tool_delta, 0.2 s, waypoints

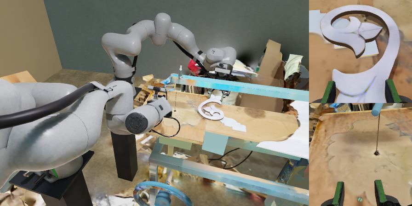R 29 549 764, 25 46 85, 96 1 -28, 38. L 354 620 972, -36 59 -72, -91 -3 42, 61. Camera 652, 0 56 83, 100 0 0

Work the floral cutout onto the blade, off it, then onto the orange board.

R501502501500501500501 L515444506510503497461
